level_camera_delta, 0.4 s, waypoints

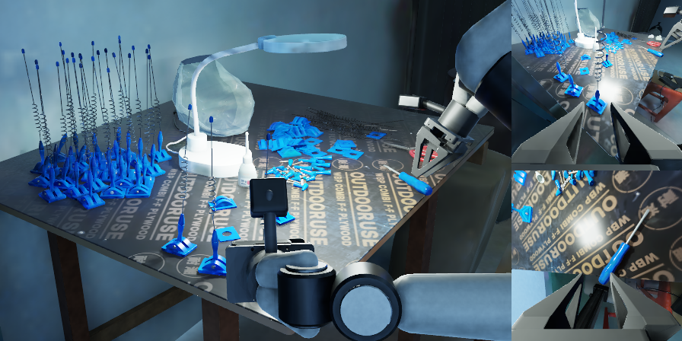R 298 438 1007, -48 87 -1, 57 32 75, 43. L 9 416 676, -5 35 94, 100 -1 6, 41. Camera 486, 0 40 92, 100 1 0

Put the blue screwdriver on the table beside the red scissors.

R492521538511519494497 L500500500500500500501
